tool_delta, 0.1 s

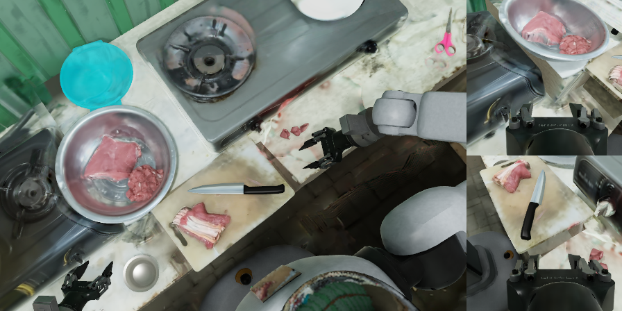R 188 1193 331, -57 81 -11, -16 2 99, 49. L -341 1212 59, 16 73 67, 98 -19 -3, 65. Camera 1386, 0 96 27, 100 0 0

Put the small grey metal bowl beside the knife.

R462567478503499492501 L453499534484487504486
